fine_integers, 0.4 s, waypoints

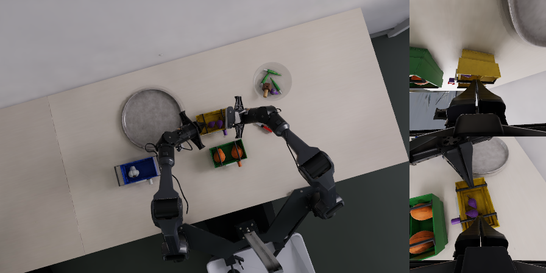R 436 -30 76, 17 57 -81, 96 -27 1, 0. L 437 72 75, 16 -67 -73, 97 24 0, 0. Camera 339 94 1481, 4 -1 -100, -28 -96 0
43634,-2961,7637,-21314,-16197,-7049,0,43661,7207,7548,15277,19538,-6069,0

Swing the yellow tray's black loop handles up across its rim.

43380,-3228,8162,-21418,-16171,-6964,0,43532,7714,8120,15159,19528,-6133,0
